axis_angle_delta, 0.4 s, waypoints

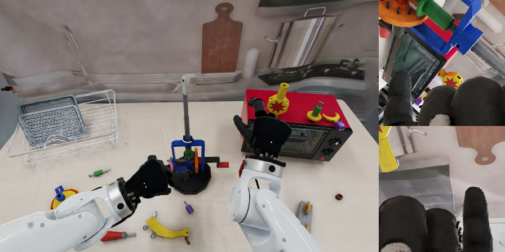R 500 -148 319, 85 51 -14, -51 71 -49, 35, tips -12 -131 195, -3 -180 191, -4 -127 90, 6 -125 86, 10 -127 69. L 394 51 176, 47 -29 -84, 49 -71 51, 49, tips -40 128 192, -31 185 187, -11 134 94, -1 132 80, 10 126 67. Camera 95 -10 697, 69 2 -72, 0 -100 -3

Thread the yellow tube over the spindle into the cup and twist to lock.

right position: 2.0 -2.9 -0.9; rotation: 0.96 -0.19 -0.19 17.5; gripper: 3.7; thumb: 0.1 -0.1 0.0; index: 0.0 0.0 0.0; middle: 0.0 0.0 0.0; ring: 0.0 0.0 0.0
left position: 0.0 0.0 0.0; gripper: 5.0; thumb: 0.1 0.0 0.0; index: 0.1 -0.1 0.0; ring: 0.0 0.0 0.0
